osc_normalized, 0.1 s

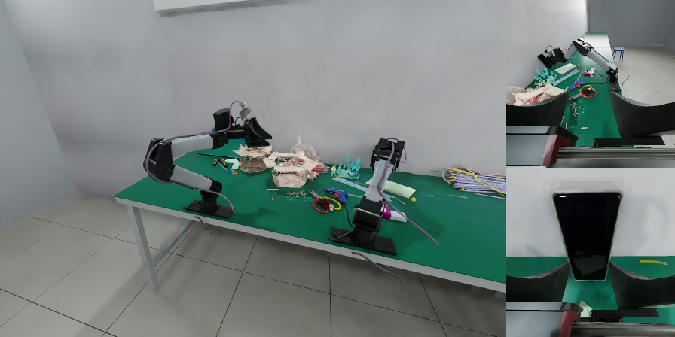R 684 -472 64, 99 0 -16, 0 -100 -1, 79. L 140 89 312, 12 -99 10, -99 -12 -2, 87. Camera -706 -138 563, 86 30 -40, 33 -95 0

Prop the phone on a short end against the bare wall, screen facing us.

[-0.001, 0.002, -0.031, -0.002, 0.005, 0.006, 0.15, 0.000, 0.000, 0.000, 0.003, -0.005, -0.004, -1.00]
